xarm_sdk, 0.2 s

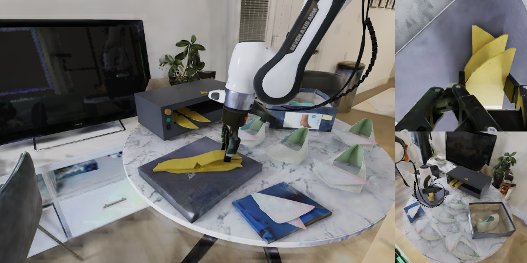R 540 188 64, 7 13 -99, -81 59 2, 50. Camera 144 627 445, 69 -56 -45, -64 -77 -2
arm.set_servo_cartesian([540.2, 187.9, 63.8, 178.8, 8.6, -126.5])
arm.set_gripper_position(489)

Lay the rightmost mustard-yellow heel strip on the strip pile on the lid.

arm.set_servo_cartesian([533.0, 179.5, 55.0, 179.9, 7.8, -125.7])
arm.set_gripper_position(103)
